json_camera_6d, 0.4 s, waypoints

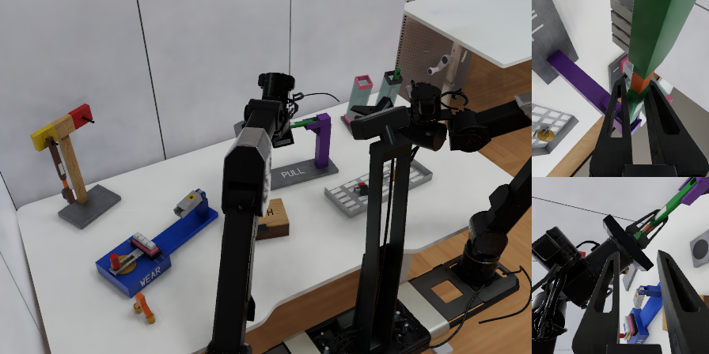R 203 -138 1174, -70 -31 64, 37 61 70, 29. L 43 -123 1315, 18 1 98, -21 -98 5, 15. Camera 922, -1 -76 -65
{"right": {"position": [0.203, -0.138, 1.174], "rotation": [0.604, -0.734, 0.312, 0.373, 0.606, 0.702], "gripper": 0.029}, "left": {"position": [0.043, -0.123, 1.315], "rotation": [-0.961, 0.217, 0.169, -0.212, -0.976, 0.048], "gripper": 0.015}}

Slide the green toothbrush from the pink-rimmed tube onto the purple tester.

{"right": {"position": [0.203, -0.138, 1.174], "rotation": [0.604, -0.734, 0.312, 0.373, 0.606, 0.703], "gripper": 0.029}, "left": {"position": [0.046, -0.124, 1.316], "rotation": [-0.961, 0.219, 0.170, -0.214, -0.976, 0.048], "gripper": 0.000}}
